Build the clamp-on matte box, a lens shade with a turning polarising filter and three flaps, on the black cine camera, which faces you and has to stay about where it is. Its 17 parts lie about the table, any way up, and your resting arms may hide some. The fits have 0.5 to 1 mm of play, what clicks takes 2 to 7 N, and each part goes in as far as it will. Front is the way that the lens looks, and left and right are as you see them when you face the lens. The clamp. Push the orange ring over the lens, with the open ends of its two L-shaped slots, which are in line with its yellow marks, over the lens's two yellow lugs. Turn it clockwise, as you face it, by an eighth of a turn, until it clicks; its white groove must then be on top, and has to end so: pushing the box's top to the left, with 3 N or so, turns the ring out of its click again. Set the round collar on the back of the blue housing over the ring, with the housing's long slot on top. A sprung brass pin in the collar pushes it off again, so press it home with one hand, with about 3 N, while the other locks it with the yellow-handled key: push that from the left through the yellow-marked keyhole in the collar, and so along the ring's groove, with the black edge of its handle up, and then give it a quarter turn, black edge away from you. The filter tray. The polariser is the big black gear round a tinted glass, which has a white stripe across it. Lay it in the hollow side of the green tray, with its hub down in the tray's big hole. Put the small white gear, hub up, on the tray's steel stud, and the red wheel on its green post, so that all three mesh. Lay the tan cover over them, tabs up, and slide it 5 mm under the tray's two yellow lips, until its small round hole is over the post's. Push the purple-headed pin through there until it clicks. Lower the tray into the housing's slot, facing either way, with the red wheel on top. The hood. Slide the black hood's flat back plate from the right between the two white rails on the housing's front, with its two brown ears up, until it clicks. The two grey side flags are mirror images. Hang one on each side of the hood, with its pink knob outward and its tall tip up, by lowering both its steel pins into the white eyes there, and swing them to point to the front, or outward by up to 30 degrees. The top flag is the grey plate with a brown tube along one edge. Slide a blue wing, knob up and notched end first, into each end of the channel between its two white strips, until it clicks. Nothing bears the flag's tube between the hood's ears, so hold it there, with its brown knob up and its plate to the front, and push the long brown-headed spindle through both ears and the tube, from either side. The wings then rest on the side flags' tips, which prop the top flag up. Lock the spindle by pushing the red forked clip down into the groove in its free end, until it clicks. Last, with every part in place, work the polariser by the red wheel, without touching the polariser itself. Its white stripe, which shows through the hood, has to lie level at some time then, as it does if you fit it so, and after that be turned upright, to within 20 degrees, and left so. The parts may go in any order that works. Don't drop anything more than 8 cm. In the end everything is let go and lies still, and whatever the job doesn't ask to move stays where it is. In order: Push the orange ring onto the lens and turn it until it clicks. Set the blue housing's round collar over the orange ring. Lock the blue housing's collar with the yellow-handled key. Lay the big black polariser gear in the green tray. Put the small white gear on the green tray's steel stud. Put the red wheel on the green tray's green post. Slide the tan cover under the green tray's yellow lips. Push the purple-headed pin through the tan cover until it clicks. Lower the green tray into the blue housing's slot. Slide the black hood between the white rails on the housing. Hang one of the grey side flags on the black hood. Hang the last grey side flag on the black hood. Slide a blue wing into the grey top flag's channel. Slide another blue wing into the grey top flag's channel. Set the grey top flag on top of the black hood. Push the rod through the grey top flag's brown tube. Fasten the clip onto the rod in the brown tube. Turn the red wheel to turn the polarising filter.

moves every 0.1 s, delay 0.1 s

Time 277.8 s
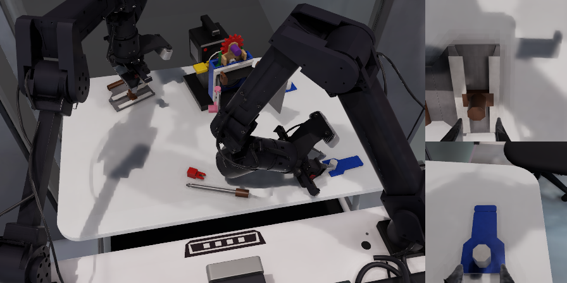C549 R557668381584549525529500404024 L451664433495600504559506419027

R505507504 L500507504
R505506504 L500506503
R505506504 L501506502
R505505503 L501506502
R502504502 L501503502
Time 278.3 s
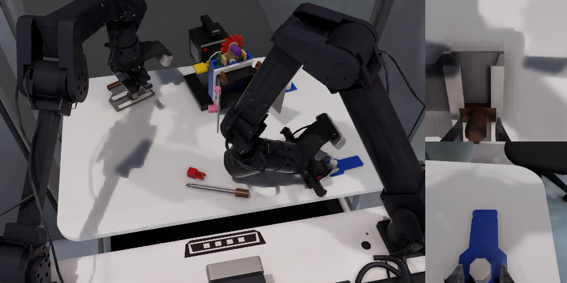C549 R561670382583549526530500404024 L451668434495600505559507420027

R502504503 L501503502
R503504503 L501505502
R503504503 L500505501
R500502502500500501483 L500504500500501500479
R499501502500500501483 L500503500500501500479
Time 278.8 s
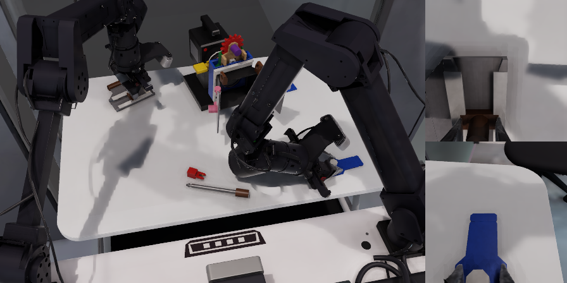C549 R563671383583549526530500404020 L451670435495600506559508420022

R499501501500500501491 L501502500500501500490
R499501501500500501493 L501502500500501500493
R499501501500499501493 L501502500500501500493
R499501501500499501493 L501502500500501500493
R499501501 L501502500
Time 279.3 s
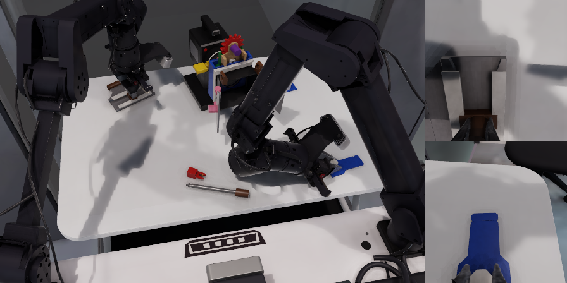C549 R563671383583549526530499405014 L450670434495600506559508420015

R498501500 L501502500
L501502500
L501502500
L501502500
L501502500
L501502500
L501502500
R496491500499497502490 L502489499499496499490
R492481499499493502490 L502476498499491499490
R486480497497486501490 L504468492499484499490
R483484495496481499490 L508468487499480498490
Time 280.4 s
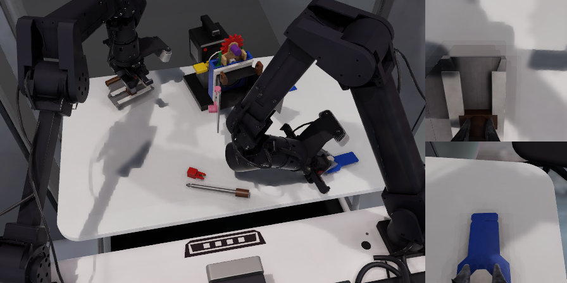C549 R559668383579553531535502407014 L451665435495600505564507423015

R479488496496479499490 L512470481498477498490
R476490497497478500490 L514470479499476497490
R474492497498478500490 L516477475500476497490
R473493497499478500490 L518483472500476498490
R472493497499479500490 L520489473500476498490
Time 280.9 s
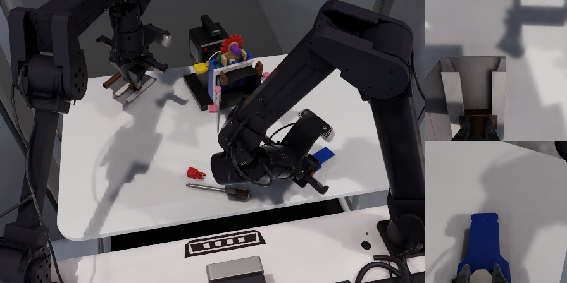C549 R547665380563559551564499423014 L456655425496600501586504449015

R470493497499479499490 L520492474500476497490
R467493497499478499490 L519495474501475497490
R465493497500478499490 L518498475501475498490
R463493497501478499490 L519502477501476498490
R462494496502479499490 L518505477500476498490
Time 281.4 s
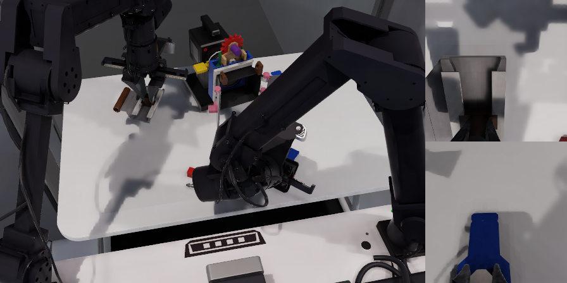C549 R531663377541562567585499448014 L465654411497600498598503482015

R474494498502485499490 L512502486501483498490
R475495498502487499490 L510504488501484498490
R469494497503485498490 L510508487501483498490
R470494498503486499490 L511508487500485498490
R470495498504486498490 L507502495501491499490
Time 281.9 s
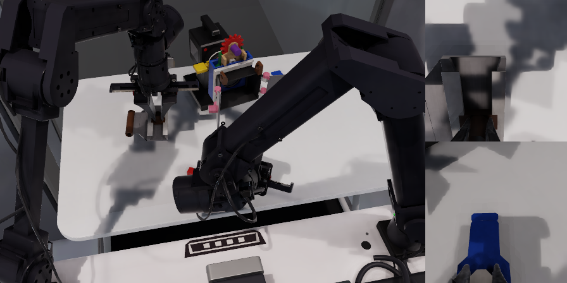C549 R516662374522563575596501471014 L471659403499600497600501508015

R466495497505486498490 L503496501502496499490
R464495496505485499490 L500495501
R465495497505486499490 L500496500
R463494498506487498490 L500497500
R461494498507487498490 L500496500
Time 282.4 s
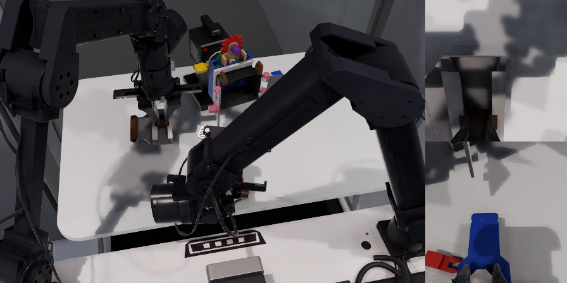C549 R500661371505560580600502492014 L472660402500600498599500513015

R475495500506492499490 L500497500
R477495501506493499490 L500498500
R475494502506494498490
R473494501506494499490
R478495502506495499490
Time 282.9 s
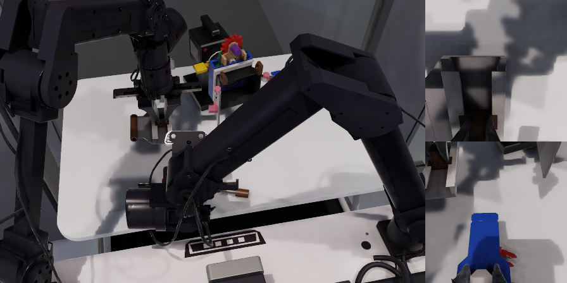C549 R486660370495556583600502505014 L472659402500600498599500514015

R483496502505496499490
R487495504505497499490
R490495505505498499490
R491496506505499499490
R492496507504500499490
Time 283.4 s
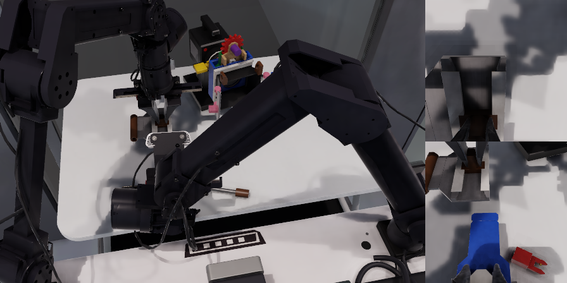C549 R479660371491553584599500511014 L472659402500600498599500514015

R493496507504500500490
R494496507504500500490
R494496506504500499490
R496496505504500499490
R499496503503500499490
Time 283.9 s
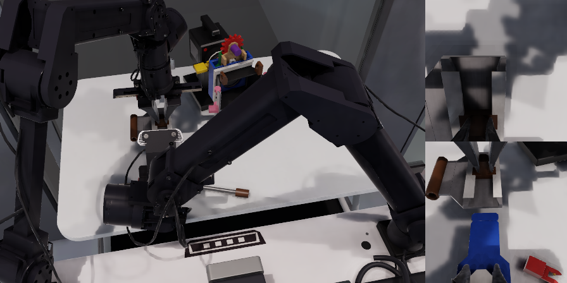C549 R476660372490552585599500512014 L472659402500600498599500514015

R500496503503500500490
R500497503
R501497503
R501496503
R501497502
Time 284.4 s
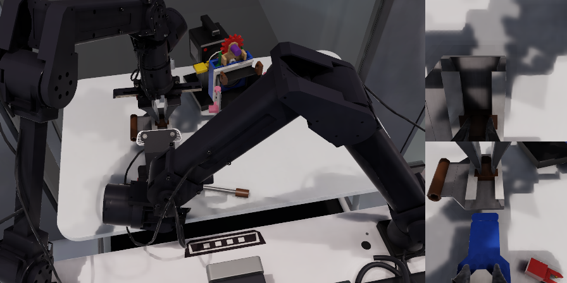C549 R475660373490551585599500512014 L472659402500600498599500514015

R500498501
hold
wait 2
R500499501
R499499502
R499499504
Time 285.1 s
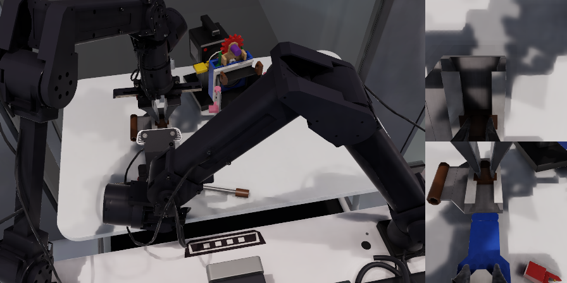C549 R475659373490550586599499512014 L472659402500600498599500514015

R499499505
R499500504
R499500503
R499500502
R499502501
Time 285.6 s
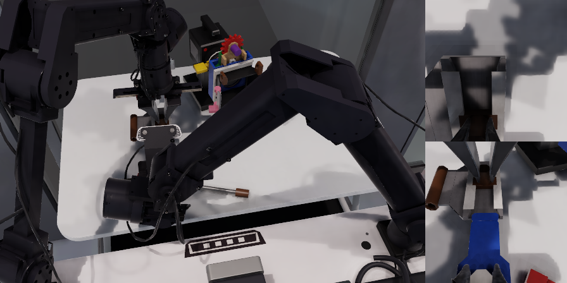C549 R475659375490549586599499512014 L472659402500600498599500514015

R499502502
R499502502
R500502502
R500502502
R499501503
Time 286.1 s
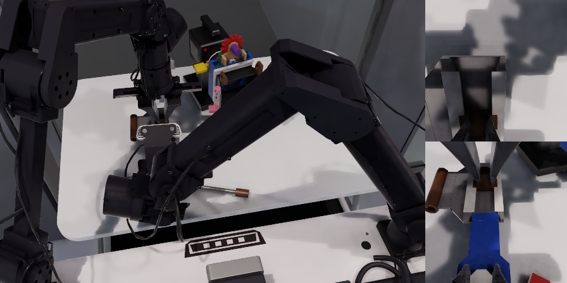C549 R475659376490549587599499512014 L472659402500600498599500514015

R499500504
R499500504
R499500504
R499500505
R499499506
